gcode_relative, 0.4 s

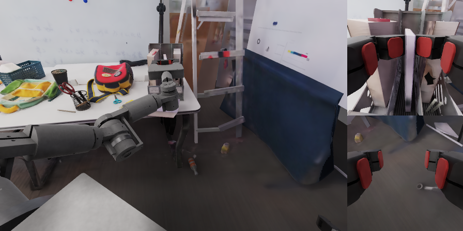R 714 -412 -212, 77 -1 -64, -1 -100 0, 106. L 997 620 231, 81 58 -8, 58 -81 -1, 2. Base. Head 31 35. Camera 123 27 553, 70 42 -57, 51 -86 0

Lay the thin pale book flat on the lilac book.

T2 G91 G1 X-12.3 Y-14.3 Z25.3 A-0.4 B0.4 C-2.5 S0.0
